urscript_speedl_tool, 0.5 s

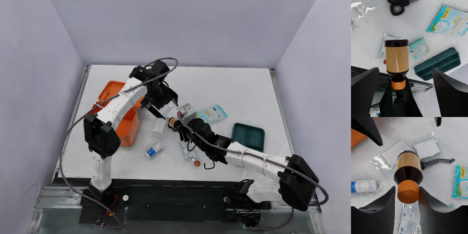R 26 810 436, -50 41 76, 83 -2 56, 27. L -30 787 505, 23 96 16, 68 -27 68, 75. Camera 978, 0 86 51, 100 0 0

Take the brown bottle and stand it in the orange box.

speedl(in_tool([0.000, 0.000, 0.000, 0.00, 0.01, 0.00]), a=5) # right
rq_move(209) # right
speedl(in_tool([0.001, 0.000, 0.000, 0.00, 0.00, 0.01]), a=5) # left
rq_move(34) # left
